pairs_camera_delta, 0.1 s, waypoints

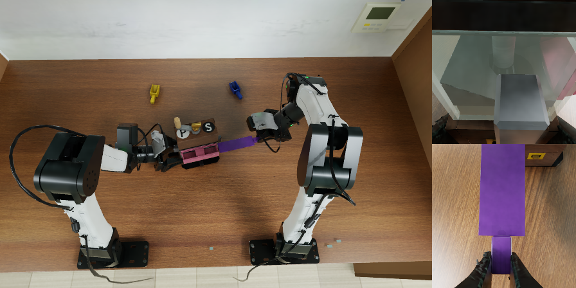R 143 -19 860, -52 47 72, -25 -88 40, 13. L -122 27 911, 90 -5 44, 25 88 -41, 64. Camera 878, 2 -43 -90

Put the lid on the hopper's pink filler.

R: position x=-7 y=+2 z=-1 rotation rx=+0.1 ry=+0.7 rz=+0.2 grip=-13 | L: position x=-1 y=+0 z=-1 rotation rx=+0.3 ry=+0.1 rz=+0.0 grip=-41
